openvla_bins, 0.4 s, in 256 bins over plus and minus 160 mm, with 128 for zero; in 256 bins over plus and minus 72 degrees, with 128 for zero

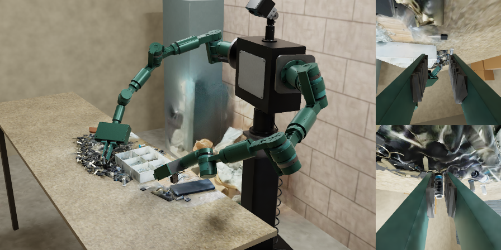R -373 145 1957, -20 88 -43, 96 9 -25, 11. L -112 197 1700, -59 35 73, -71 23 -67, 25. Camera 862, 0 -94 -34

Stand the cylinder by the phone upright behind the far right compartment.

129 130 129 128 128 128 20 128 128 128 128 128 128 84
